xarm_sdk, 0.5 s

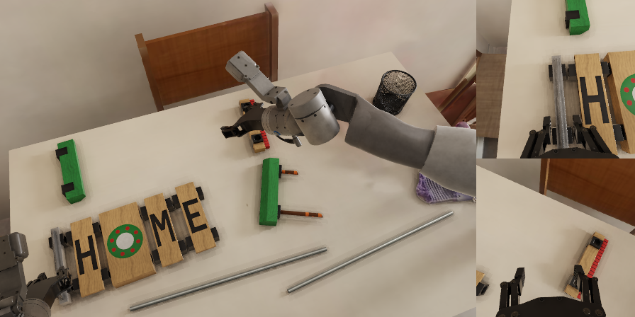R 598 -145 160, 65 30 -70, 46 -89 5, 66. L 419 304 72, 67 2 -74, 3 -100 0, 30. Camera 121 20 811, 50 -18 -85, -33 -94 0
right.set_servo_cartesian([598.1, -145.0, 160.1, 175.8, -45.7, 30.3])
right.set_gripper_position(775)
left.set_servo_cartesian([419.3, 304.0, 71.6, -179.8, -42.3, 1.6])
left.set_gripper_position(354)

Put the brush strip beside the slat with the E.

right.set_servo_cartesian([632.2, -205.6, 96.4, 180.6, -34.1, -0.7])
right.set_gripper_position(774)
left.set_servo_cartesian([419.2, 304.0, 71.3, -179.9, -42.4, 1.6])
left.set_gripper_position(364)
